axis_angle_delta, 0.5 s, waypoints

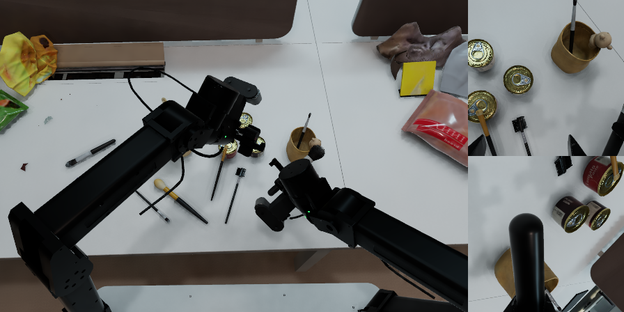R 298 -122 127, 64 14 -75, 51 65 56, 16. L 371 -15 209, 41 -46 -79, -58 -80 17, 52. Camera -10 7 849, 45 0 -89, -1 -100 0

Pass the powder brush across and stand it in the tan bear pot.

right position: 1.8 0.4 1.6; rotation: -0.15 -0.69 0.70 24.4; gripper: 0.0
left position: -1.9 -5.7 2.1; rotation: 0.03 0.52 -0.86 7.6; gripper: 5.3
